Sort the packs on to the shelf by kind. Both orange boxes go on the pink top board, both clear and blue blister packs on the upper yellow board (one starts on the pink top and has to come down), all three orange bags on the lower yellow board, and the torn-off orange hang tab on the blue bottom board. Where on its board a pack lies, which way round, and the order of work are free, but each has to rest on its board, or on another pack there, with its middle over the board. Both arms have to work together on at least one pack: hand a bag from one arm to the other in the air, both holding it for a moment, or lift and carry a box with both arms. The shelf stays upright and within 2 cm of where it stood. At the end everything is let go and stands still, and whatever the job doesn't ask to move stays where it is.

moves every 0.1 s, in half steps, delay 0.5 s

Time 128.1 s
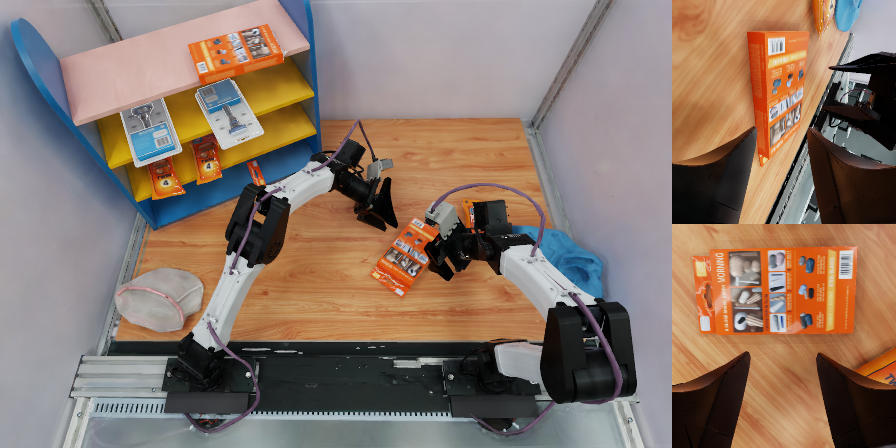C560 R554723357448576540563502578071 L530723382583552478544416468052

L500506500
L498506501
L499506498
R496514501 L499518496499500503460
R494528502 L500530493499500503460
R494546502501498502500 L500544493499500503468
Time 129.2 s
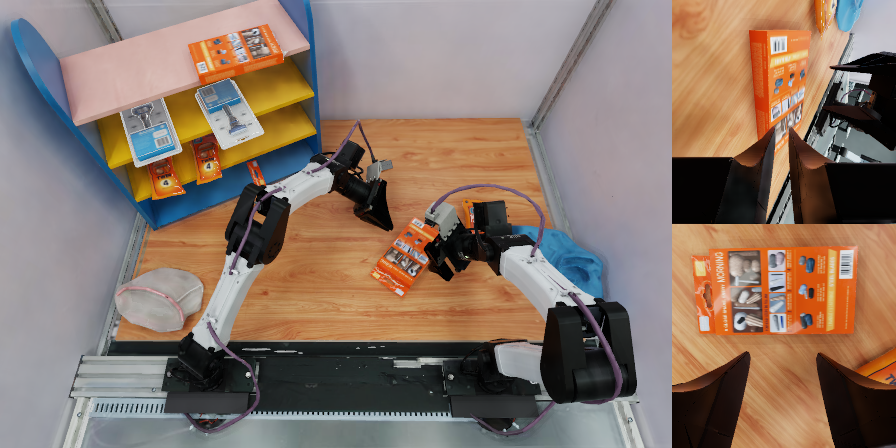C560 R554724357448575540563502578071 L530724382583552478544416468012

R492506513506500501500 L507586495499500506500
R496508508 L504590495497500507500
R495510503 L501578494496500508500
R497510502 L498562494496498508500
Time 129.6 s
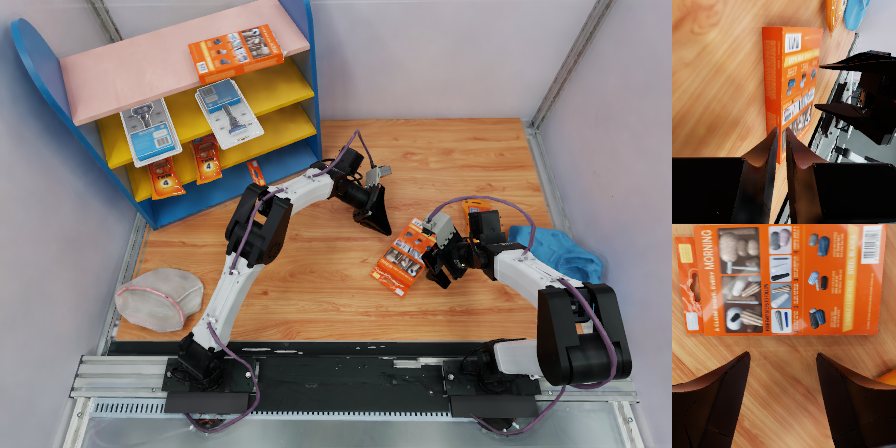C560 R554733356448577538562504578071 L530729381583551478543416468008

R489510505 L505550489496498508500
R484506509 L512546482497500507500
R479500515 L520542476496500505500
R478496525 L525542473497500507500
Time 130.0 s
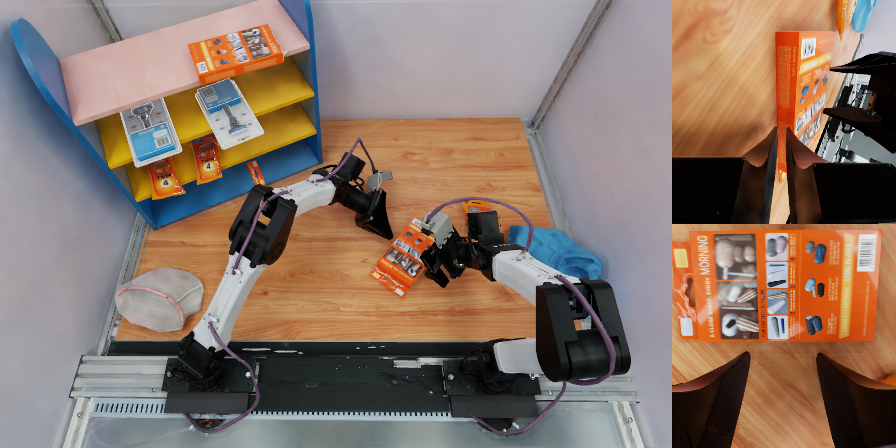C560 R554733357447575540562502578071 L531734381583551479543416467008

R481490532 L517542476496500508500
R481484540506504498500 L509542482497498509500
R483480538507504500500 L508542483497500509500
R488478535510502500500 L508542483498500508500
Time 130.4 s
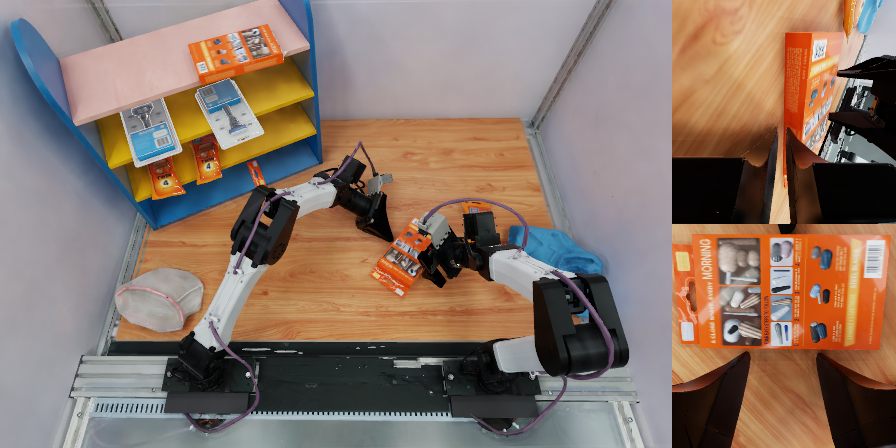C560 R552734357446575538561503579071 L532736380584551479543416467008

R488476535511500502500 L508540483498502508500
R488476535511500502500 L508542483498502508500
R488476535511500502500 L508540483498502508500
R488476535511500502500 L508540483498502508500
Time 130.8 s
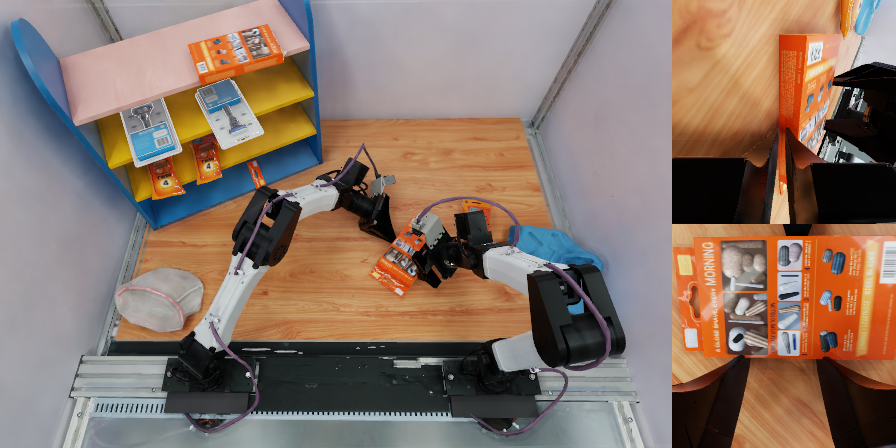C560 R549736358448578536562505578071 L534736380584550479543415468007

R488476535512500504500 L508540483498502508500
R488476535512498504500 L508540483498502508500
R492472530512498504500 L493520493492502498540
R496470527512498504500 L479498505484502491540
R496468527512498504500 L486486497480502485540
R496466527513498505500 L498492487477502487527
R496466527513498505500 L505492482472502480522
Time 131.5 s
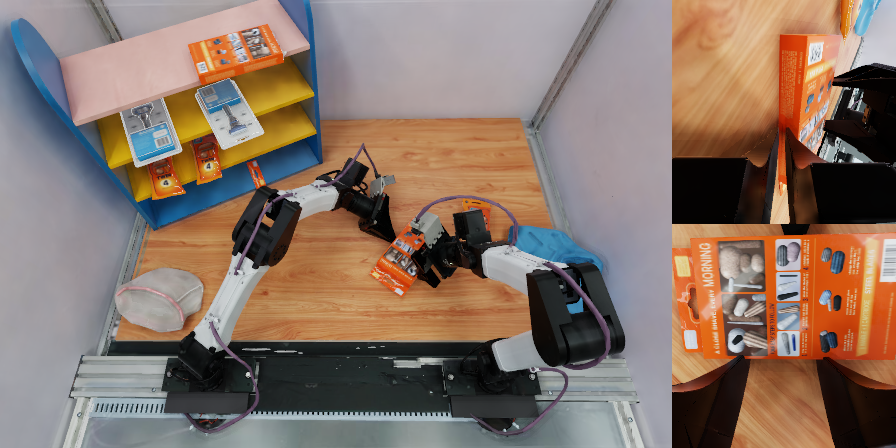C560 R550736357449578536562505578071 L534736380584550479543415469007

R496468527513498505500 L511492478469500475512
R495470525513498505500 L511498478474500479500
R495472525513498505500 L512494479478502481500
R494476523512498504500 L508480487484502487500
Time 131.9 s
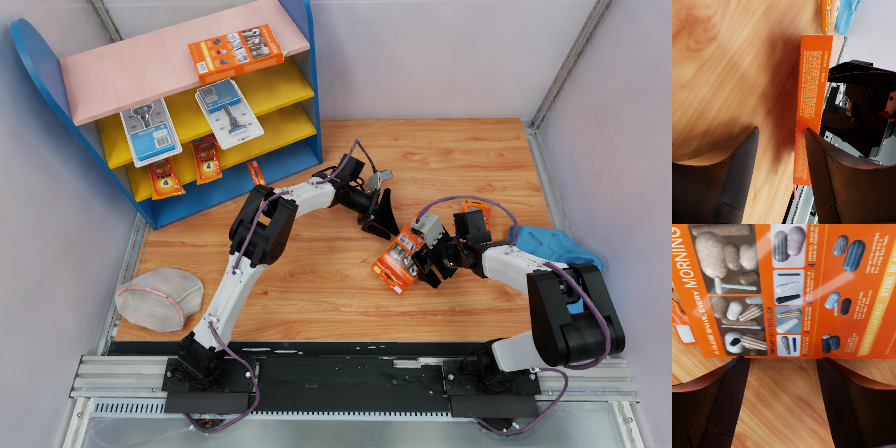C560 R550736357450579536563505578071 L533731381587543477536411472052

R494480523512498504500 L506468491488504489500
R494482523512498504500 L503458493490504490500
R497484524512498504500 L501446494493504490500
R497486521509498503500 L504444492497504492500
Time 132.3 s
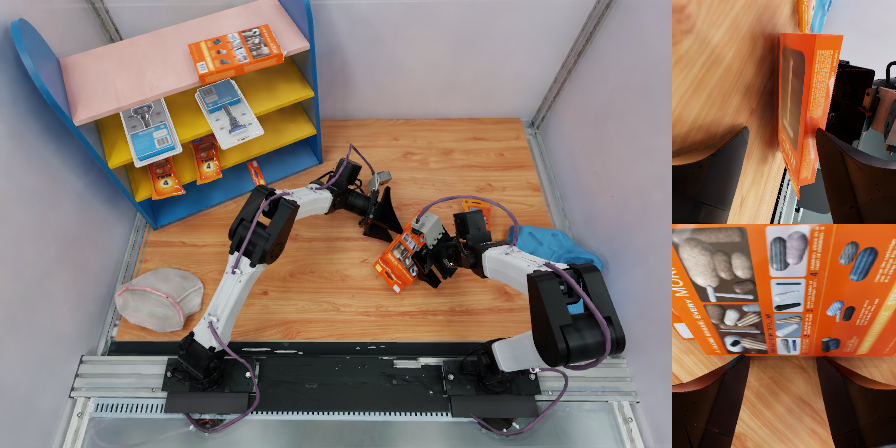C560 R550736357449578536563505578071 L534729379592529474526405484069

R498488518508498502500 L506440491501504494500
R499488516508498502500 L512450489516506513500
R501490512 L514464485529506531500
R502492511 L515476487544504550500
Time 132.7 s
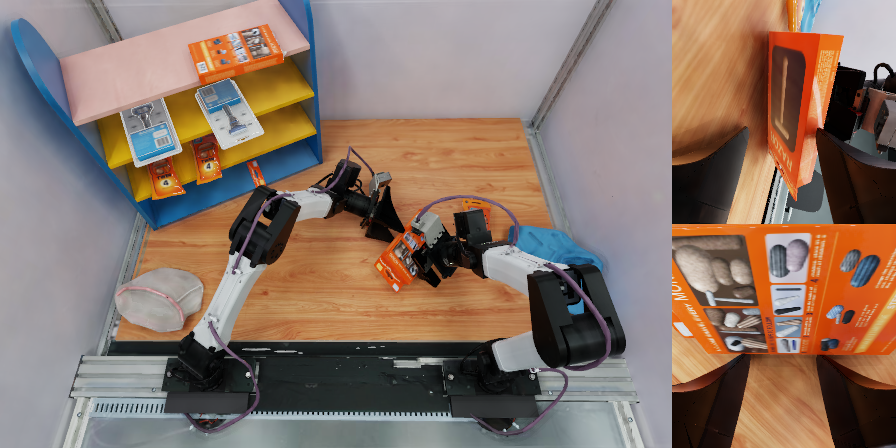C560 R550736358449578537562504578071 L535727378593526473523403489069

R501492509 L515484490556504561500
R500492507 L503490491551504557500
R498492508 L493498497541502549500
R497494507 L482502502525500534500
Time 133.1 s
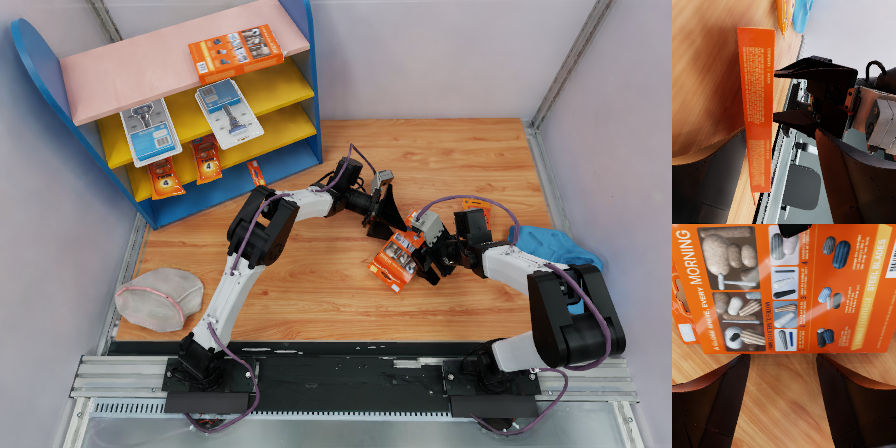C560 R549735359447576538562503579071 L536724377592528472525404489069

R499494506 L478502510515498521500
R501496504 L483490514510498510500
R499496503 L491480516509500503500
L496476515510500500500
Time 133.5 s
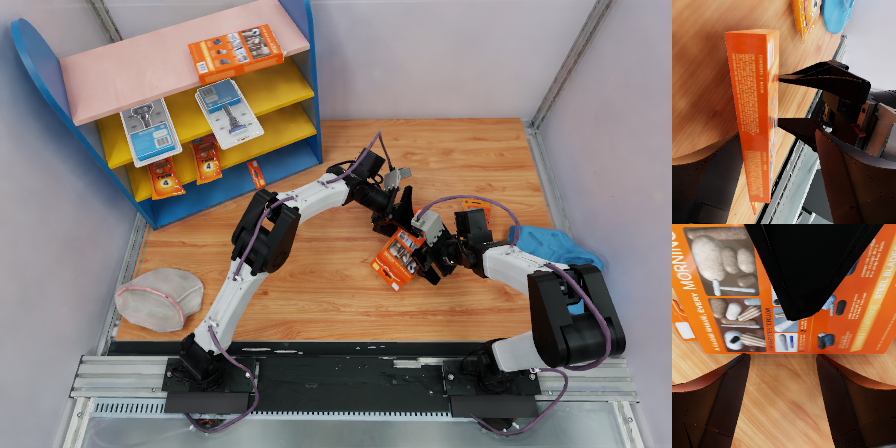C560 R549735359448576538561502579071 L542722373581554478546417468069

L497472517509500499500
L500472514508500497500
R502502496 L502474513507500495500
R502504496 L501482509
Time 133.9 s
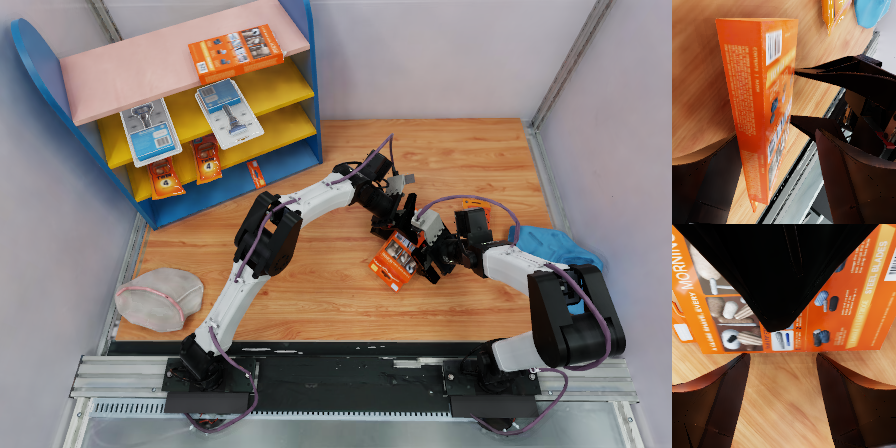C560 R549734360447575539561502579071 L540725372574565481556425463069

R502502496 L499490506
R502504496 L499496506
R502504496 L498502504
R501504497 L499504503
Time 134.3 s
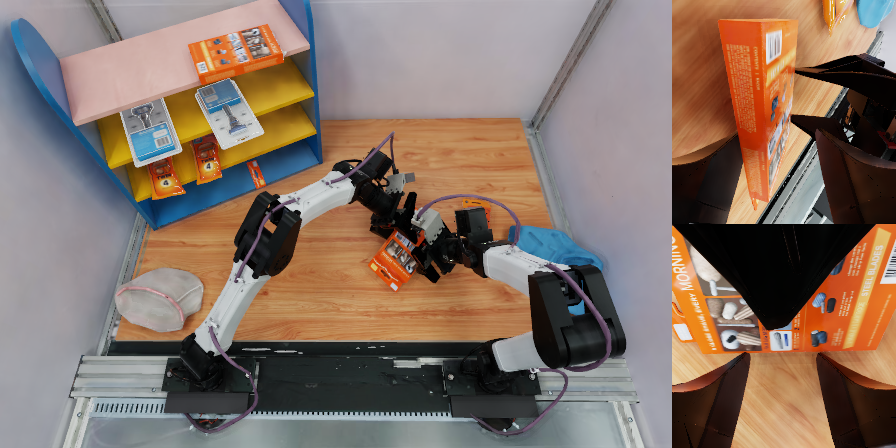C560 R549734361447575540561501579071 L540724372573566482556427461069

R501504497 L499504503
R502504496
R502504496
R501502497
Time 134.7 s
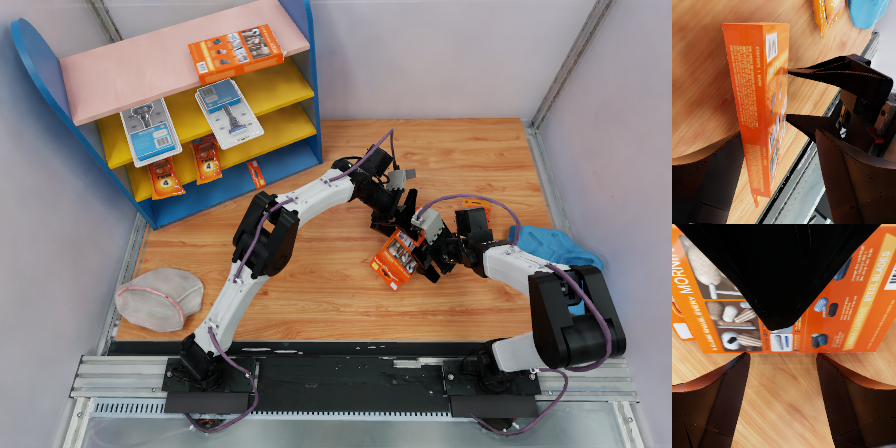C560 R549734361447575540561501579071 L540721373574565483555427460069

R501502497
R501504497
R502502496
R502502496
R501502497 L502504499
R501502497 L501504497
R501502497 L501504497
R503502498 L501504497
L501504497498500501460
L499504498498500501460
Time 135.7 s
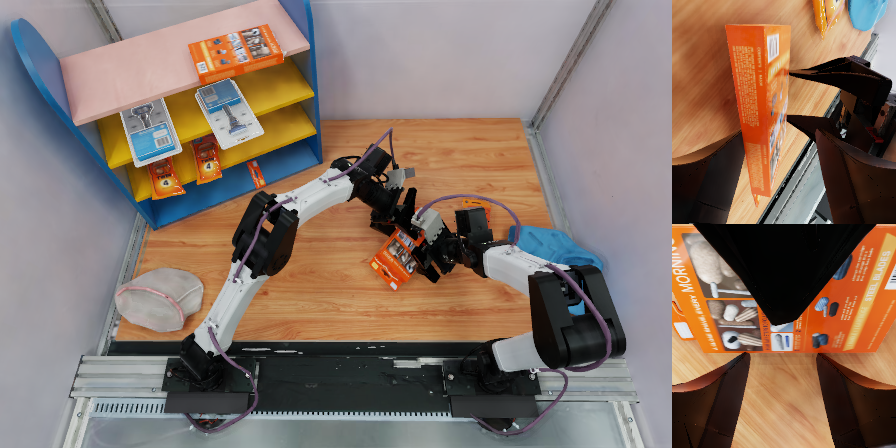C560 R549734361447575540561501579071 L540721374574565484555427460069

L501504497498500501460
L499504498498500501469
L501504497498500501473
L499502496498500501479
L499502496498500501479
L499502496498500501480
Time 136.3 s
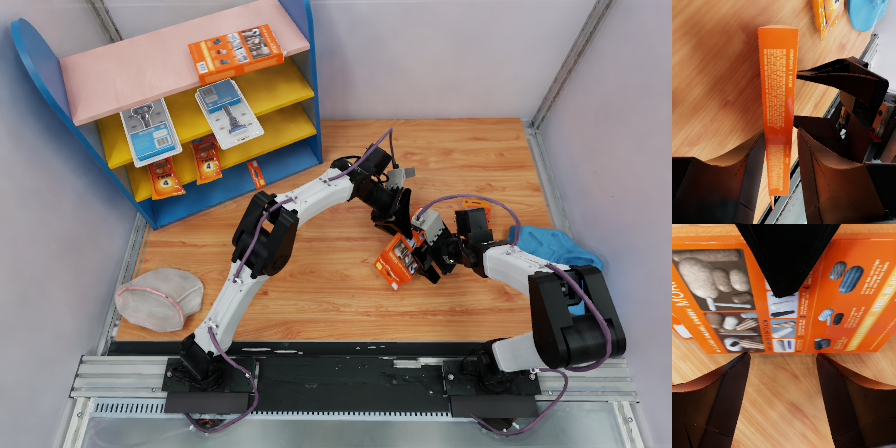C560 R549734360447575539561502579071 L540721374574565484555427460027

hold
hold
L499502496
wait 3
R510492490500500500520 L500484493
R522484483500500500520 L499468488
R536460471500500500515 L501428477
R543442456 L500388468
R558426475506520505500 L497344471504490495490
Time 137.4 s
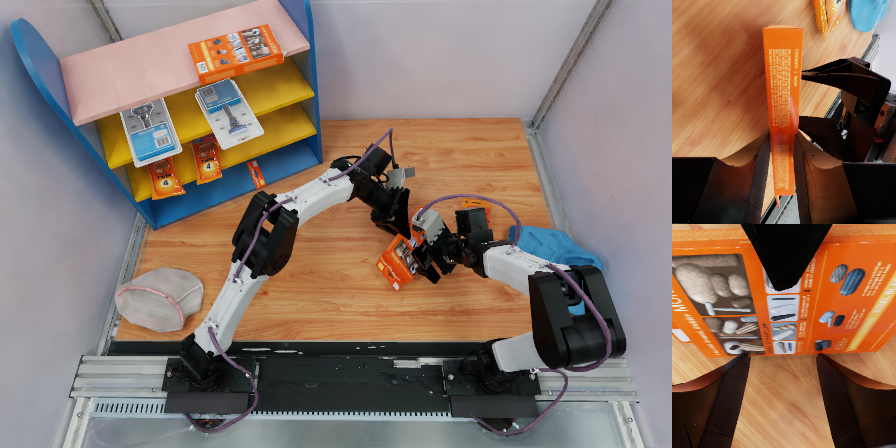C560 R549734360447575539561502579071 L540721374574565484555427460021

R569416506515542511500 L494310480511478488490
R584424549532572519500 L450304498518452480490
R598442579543592524500 L405324507519428475490
R607462592551606525500 L364362513519410475490
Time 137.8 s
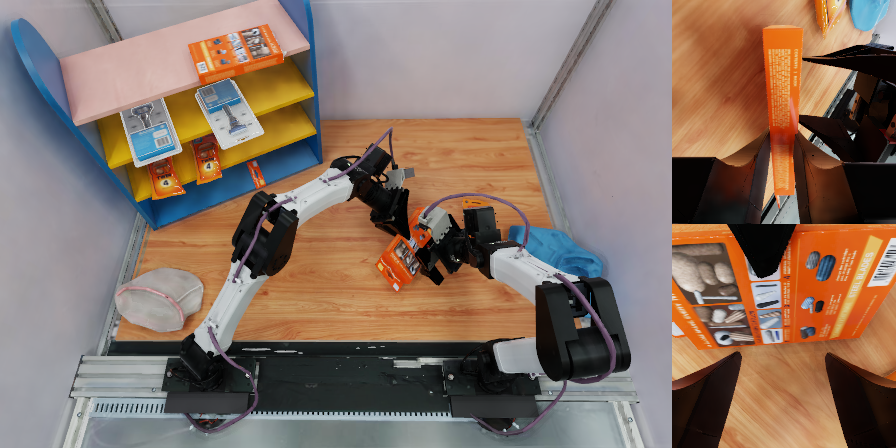C560 R554730360449574543564499577090 L539720373573566483557427462021

R614466596556614525500 L349378538521398471490
R614464599560614524500 L346386555524392471490
R615460601563612525500 L343392554524390471490
R581500573543580517500 L341396548522390473490
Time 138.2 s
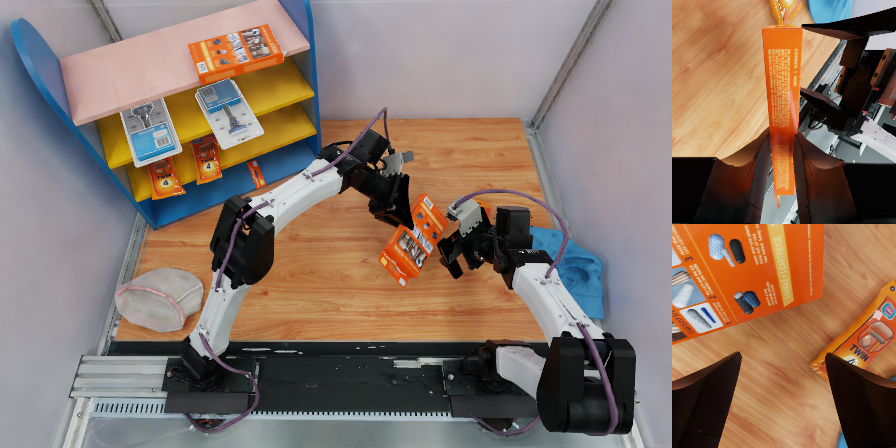C560 R565717362458566563579493560090 L535697367577563492557425466021

R547532540526550509500 L335398545521390474490
R522520521518526505500 L329400544521390474490
R511500512516514501500 L324404543519388475490
R507478514517508500500 L317414538516388477490
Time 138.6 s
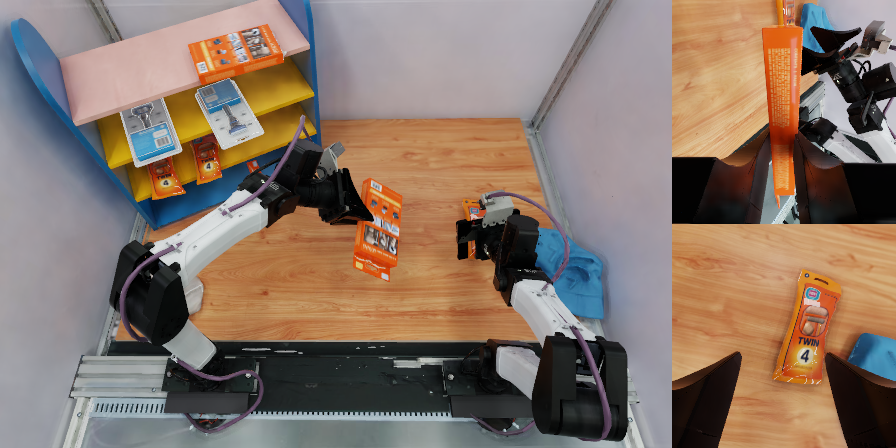C560 R580717373492549587599494513090 L509680364578555531561422488021

R503476512514506500500 L313422531513388477490
R503486508510504500500 L307426530511388478490
R501490504507504500500 L304424525511386478490
R499492503507502500500 L303412521513386477490
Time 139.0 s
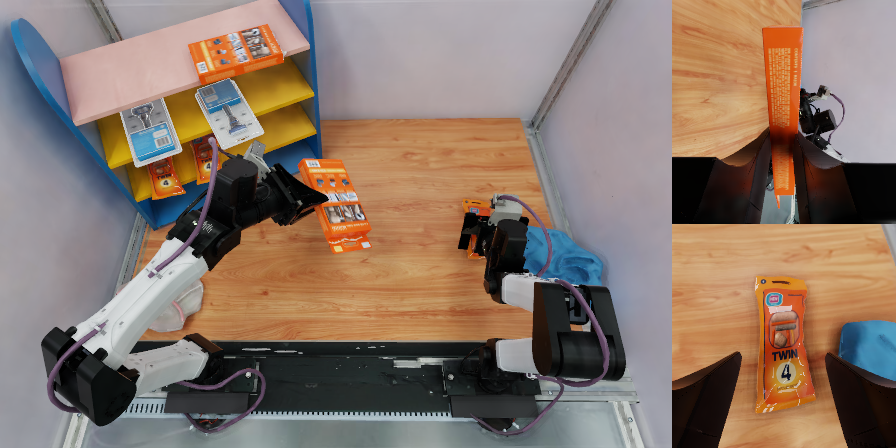C560 R587725378512544589599498488090 L485662364559539570551414505021

L302390512518388473490
L303380506521388474490
L304382501522390473490
R500504500 L320392509520400476490
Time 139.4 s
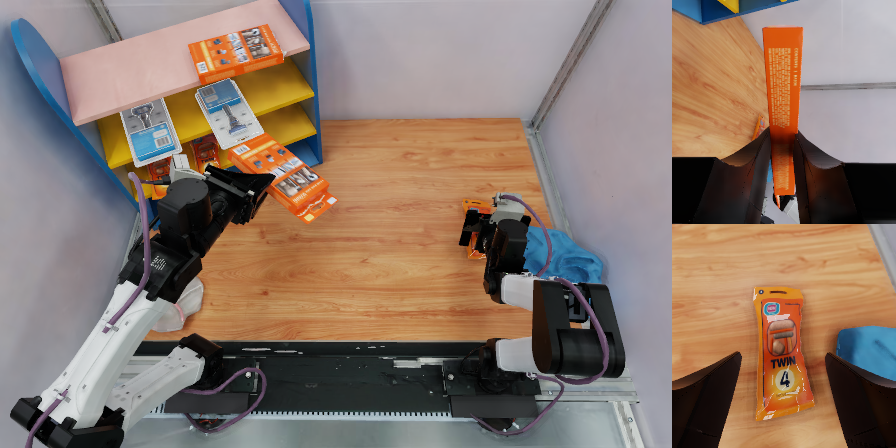C560 R587722379514540591599499485090 L460649365523526594533407518021

R500506500 L333406518517408479490
R499506498 L375438530510434486490
R499506498 L414462537505458494490
L453482527503478498490
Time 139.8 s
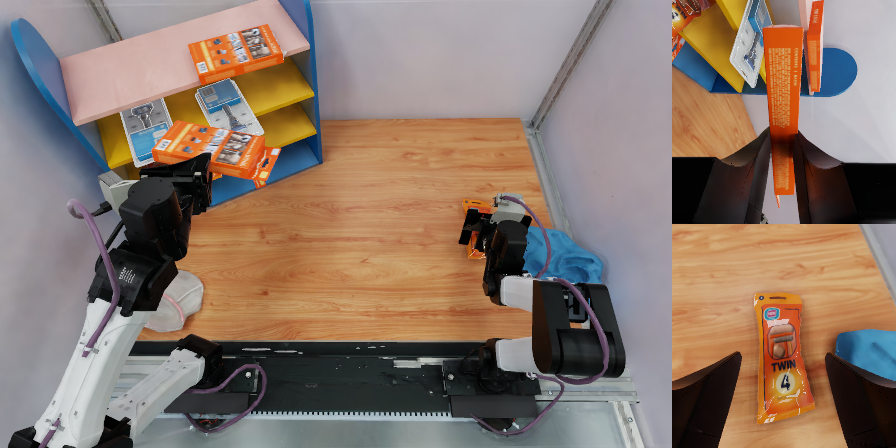C560 R587721380515537592599499484090 L431632365473518595508403521021

L473482514504488499490
L486474505507492500490
L487468499508492502490
L487468499508492502490
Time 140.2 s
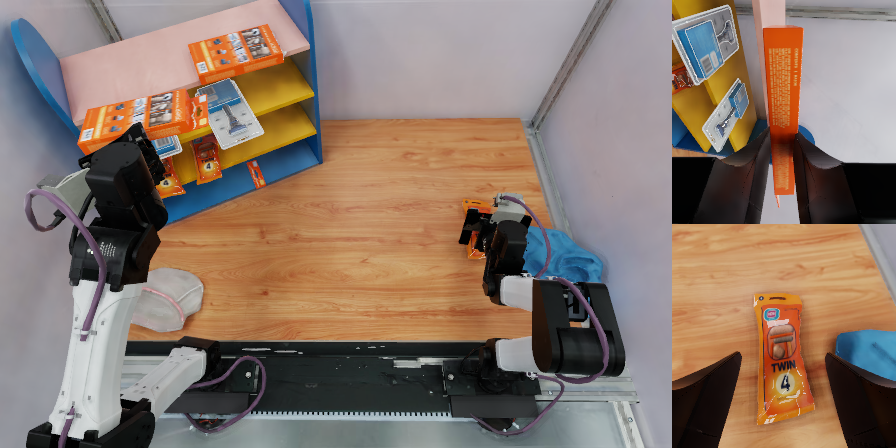C560 R587721380515537592599499484090 L413622368444517581493401516021

L487468499508492502490
L487474499508492502490
L488486501504492502490
L489494502503494501490
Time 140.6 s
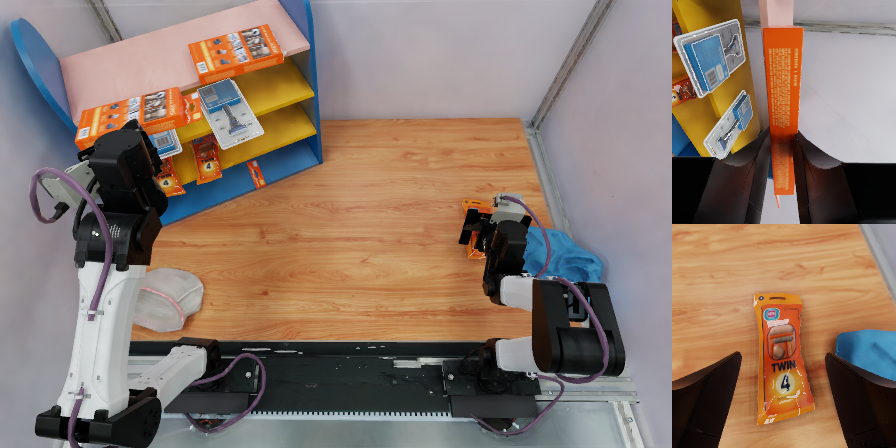C560 R587721380515537592599499484090 L410624371441520578492402519021

L494496502
L497496502
hold
hold
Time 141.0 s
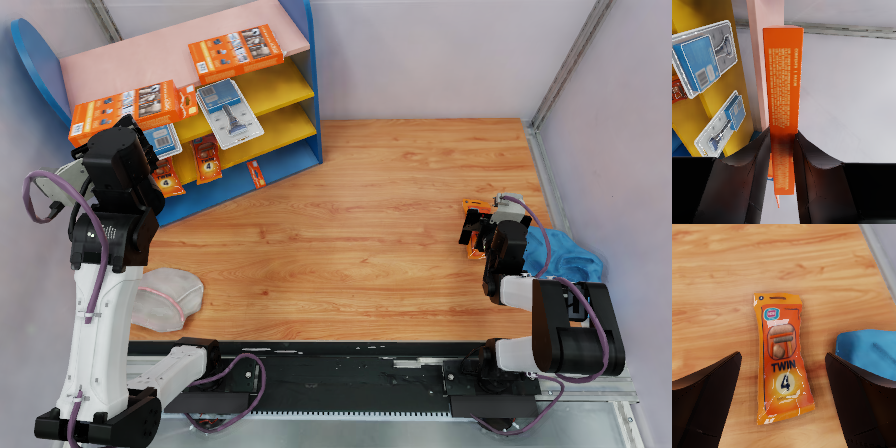C560 R587721380515537592599499484090 L409621370440517578492401515021

hold
hold
hold
R502516499 L496502515
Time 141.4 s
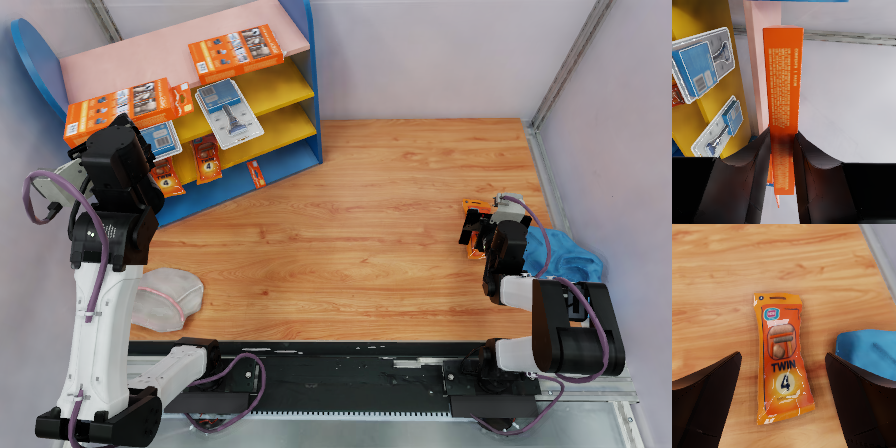C560 R587721380515537592599499484090 L408620370438516577492401514021

R502530499 L489502530
R502542499 L471504564
R503534505 L463510595500506500490
R503518512513500498500 L461516606500510500490
R504506519519500499500 L470518605501514502490
R505502521519500499500 L483518589503516505490
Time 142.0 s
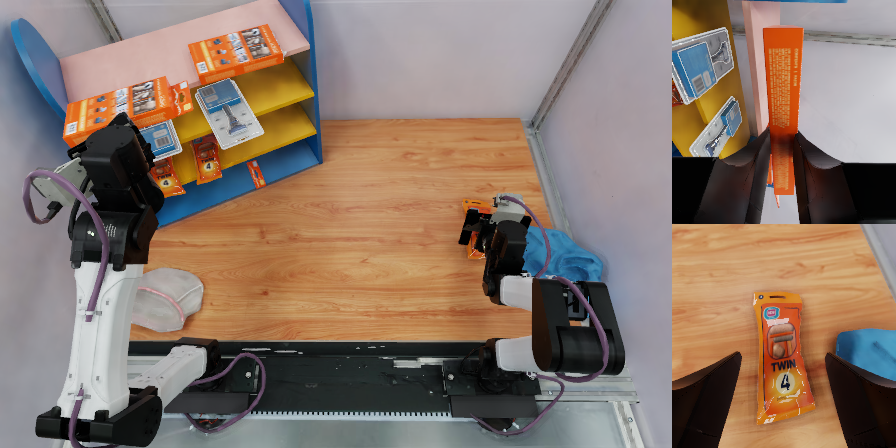C560 R587723379515539591599499484090 L407620371437516576492401513021

R505500521519500499500 L490506567509514506490
R504500517516500499500 L494506548512512507490
R504508509511500498500 L496524539510508508490
R504508502 L500544529505508507490
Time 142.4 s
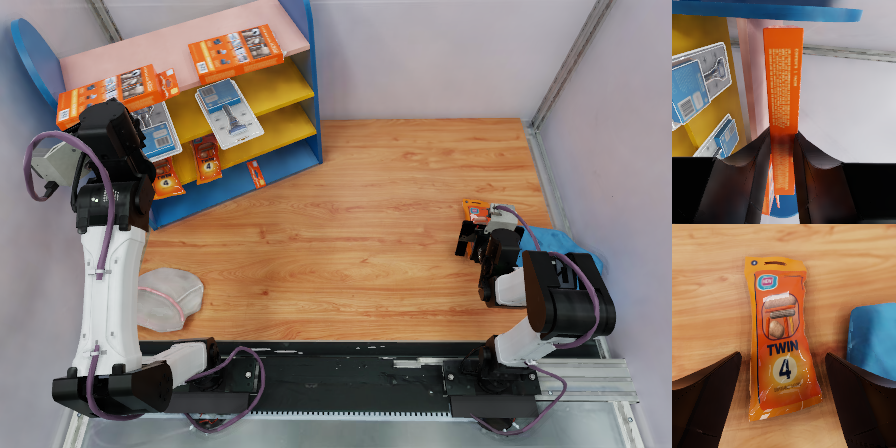C560 R587735377515545588599498484090 L398626387435520574489402517021

R503508498 L503554522502506506490
R504508495 L507540514501506504490
R503508493 L506522508501506504490
R503508493 L507518503498506504490
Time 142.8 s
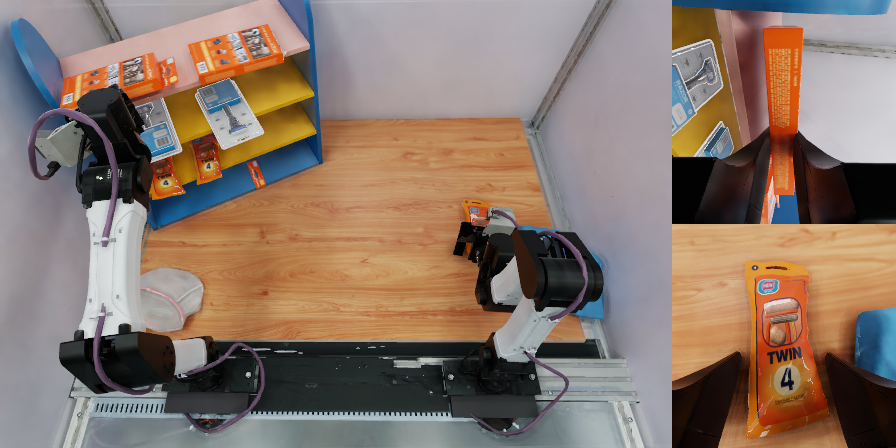C560 R587736379514538591599499485090 L395625394437515576491401512020

R503508493 L507520500495504503490
R503508493 L507522500495504503490
R504508495 L507524500494504502490
R504508495 L507522500494504502490
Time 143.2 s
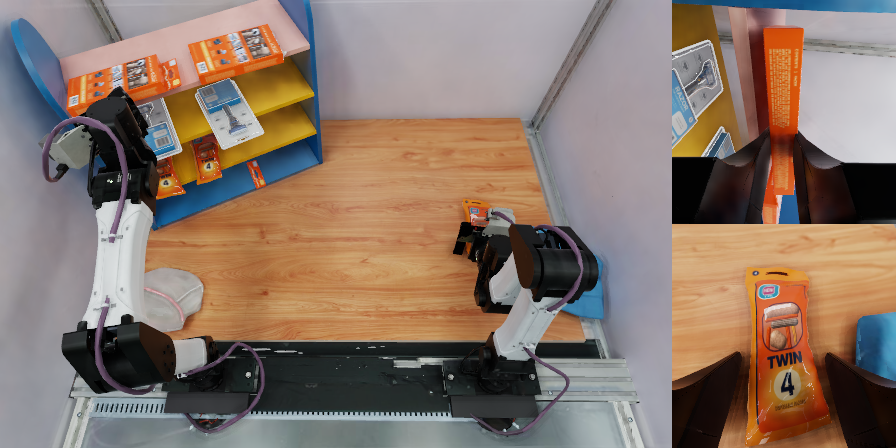C560 R587736380515536592599499485090 L394630397437512577493401509020

R502508496 L507514500
R499508496 L507514500
R499508496 L506512501
R499508496 L504512502
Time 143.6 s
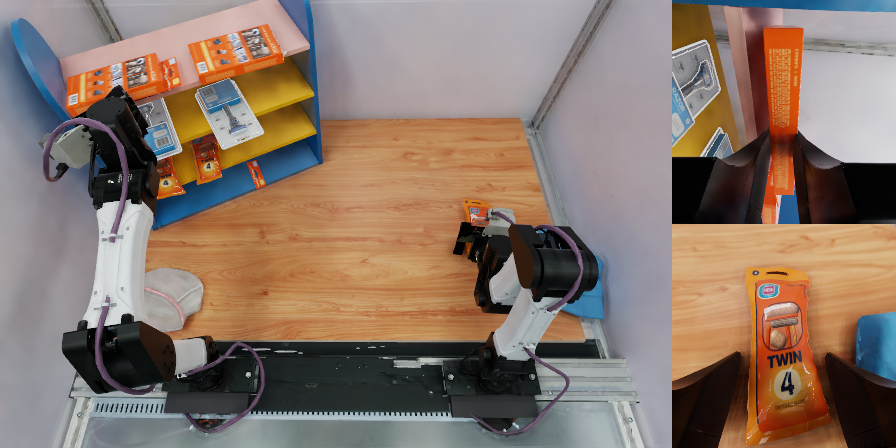C560 R587736380515536592599499485090 L394630397437511577494401508020

R499508496 L503510501
R499508496 L503510501
R499508496 L501510502
R499508496 L501510502
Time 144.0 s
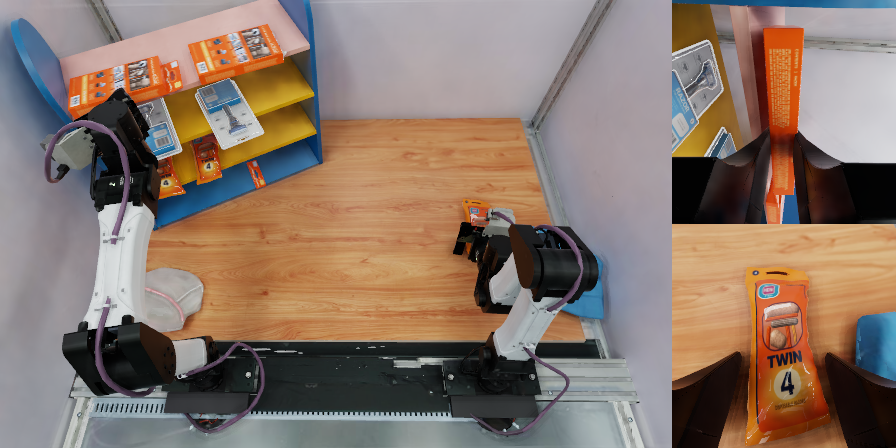C560 R587736380515536592599499485090 L394630397438510578495401509020

R499506496 L501510502
R499506496 L503510501
R499506496 L501510502
R499506496 L501510502
R499506496 L501510502
R499506496 L501510502
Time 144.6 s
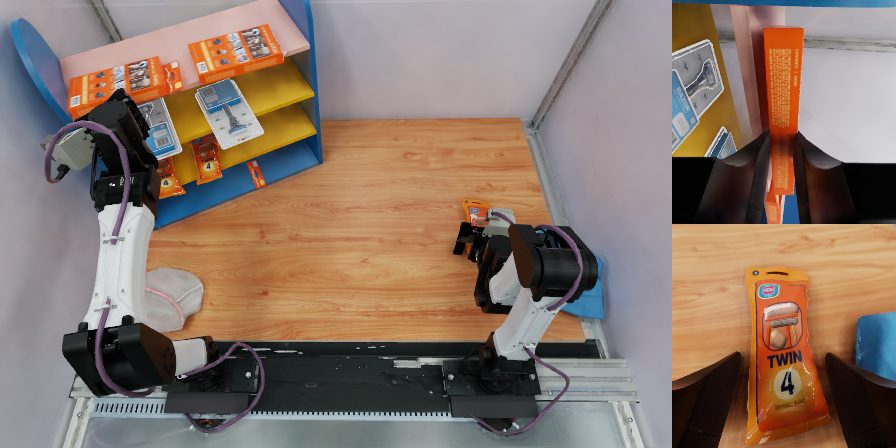C560 R587736380515536592599499485090 L395630397438510578495401509021

R499506496 L501508502
R499506496 L500508500
R499506496 L501508502
R499506496 L500508500
R499506496497500499460 L500508500497500499540
R499506496496500501460 L500508500497500499540
R501506497496502501460 L500504500499500498540
R502506496497502502460 L496482501508498502513
R504506495496504501460 L493470500514496503509
R505506497496504501460 L494468502514496503505
R505506497 L496472501511496502500
R505506497 L496478501508498502500
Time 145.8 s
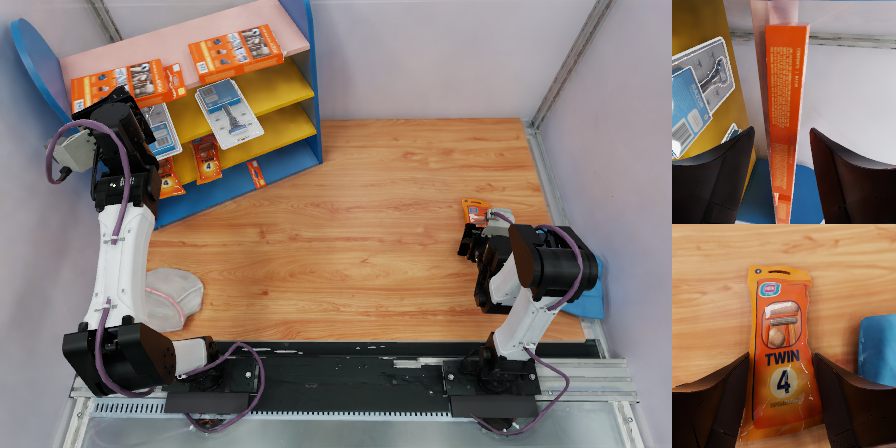C560 R587736380513536593599499486065 L395635397440516578494401515059

R505506497 L494484499506496501500
R503504498 L494488499
R505504497 L497492499
R505506497 L497494499
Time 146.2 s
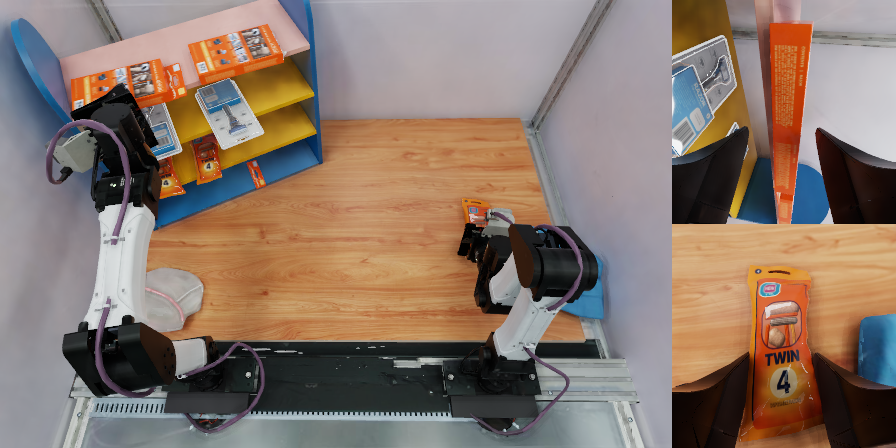C560 R587736380513536593599499486065 L395634397440515579494401514069

R505506497 L498496501
R505506497 L500496500
R505506497 L500494500
R505506497 L502494499
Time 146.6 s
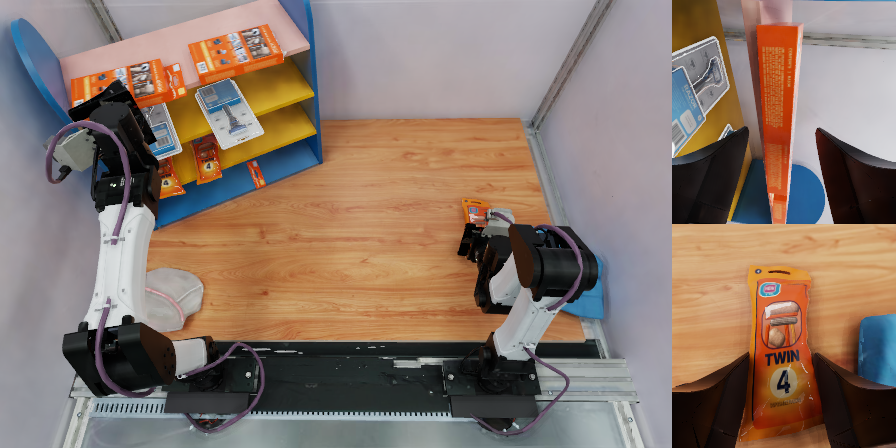C560 R587736380513536593599499486065 L395632397439512578494401511069

R505506497 L502492499
R505506497 L502492499
R505506497 L501494497
R505506497
